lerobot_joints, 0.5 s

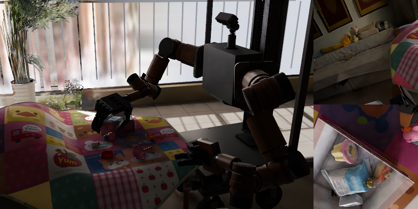R joints -67 81 75 -101 -16 35 16, 585 -110 70, 10 -2 -100, -98 16 -10, 99, tips -94 -63 158, -139 -166 150, -115 -187 147, -37 -90 43, -19 -109 34. L joints -68 -59 -157 89 -123 -121 -22, 429 512 100, 91 2 -40, 16 -94 31, 151, tips -95 46 167, -184 208 114, -159 232 111, -37 91 42, -19 109 34. Camera 942 1615 843, -32 -88 -34, -94 34 0
{"right_j1.pos": -67.0, "right_j2.pos": 81.0, "right_j3.pos": 74.9, "right_j4.pos": -100.8, "right_j5.pos": -16.1, "right_j6.pos": 34.6, "right_j7.pos": 16.3, "right_grip.pos": 66, "right_thumb_x.pos": -93.9, "right_thumb_y.pos": -62.6, "right_thumb_z.pos": 157.9, "right_index_x.pos": -139.3, "right_index_y.pos": -166.4, "right_index_z.pos": 149.8, "right_middle_x.pos": -115.0, "right_middle_y.pos": -187.1, "right_middle_z.pos": 147.3, "right_ring_x.pos": -37.1, "right_ring_y.pos": -90.1, "right_ring_z.pos": 42.5, "right_little_x.pos": -18.9, "right_little_y.pos": -108.9, "right_little_z.pos": 34.4, "left_j1.pos": -67.5, "left_j2.pos": -58.8, "left_j3.pos": -157.0, "left_j4.pos": 89.0, "left_j5.pos": -122.5, "left_j6.pos": -121.3, "left_j7.pos": -21.8, "left_grip.pos": 100, "left_thumb_x.pos": -94.8, "left_thumb_y.pos": 46.3, "left_thumb_z.pos": 166.9, "left_index_x.pos": -183.7, "left_index_y.pos": 208.1, "left_index_z.pos": 114.4, "left_middle_x.pos": -159.4, "left_middle_y.pos": 231.5, "left_middle_z.pos": 111.0, "left_ring_x.pos": -37.1, "left_ring_y.pos": 90.6, "left_ring_z.pos": 42.4, "left_little_x.pos": -18.9, "left_little_y.pos": 109.4, "left_little_z.pos": 34.0}

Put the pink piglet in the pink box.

{"right_j1.pos": -69.6, "right_j2.pos": 82.9, "right_j3.pos": 75.6, "right_j4.pos": -97.3, "right_j5.pos": -20.3, "right_j6.pos": 29.2, "right_j7.pos": 18.4, "right_grip.pos": 66, "right_thumb_x.pos": -93.4, "right_thumb_y.pos": -62.3, "right_thumb_z.pos": 158.0, "right_index_x.pos": -139.7, "right_index_y.pos": -166.9, "right_index_z.pos": 149.6, "right_middle_x.pos": -115.4, "right_middle_y.pos": -187.6, "right_middle_z.pos": 147.1, "right_ring_x.pos": -37.1, "right_ring_y.pos": -90.3, "right_ring_z.pos": 43.0, "right_little_x.pos": -19.1, "right_little_y.pos": -109.1, "right_little_z.pos": 34.6, "left_j1.pos": -67.5, "left_j2.pos": -58.8, "left_j3.pos": -157.0, "left_j4.pos": 89.0, "left_j5.pos": -122.5, "left_j6.pos": -121.3, "left_j7.pos": -21.8, "left_grip.pos": 100, "left_thumb_x.pos": -94.3, "left_thumb_y.pos": 46.1, "left_thumb_z.pos": 167.0, "left_index_x.pos": -183.7, "left_index_y.pos": 208.0, "left_index_z.pos": 114.5, "left_middle_x.pos": -159.2, "left_middle_y.pos": 231.3, "left_middle_z.pos": 111.3, "left_ring_x.pos": -37.4, "left_ring_y.pos": 90.8, "left_ring_z.pos": 41.8, "left_little_x.pos": -19.0, "left_little_y.pos": 109.5, "left_little_z.pos": 33.8}
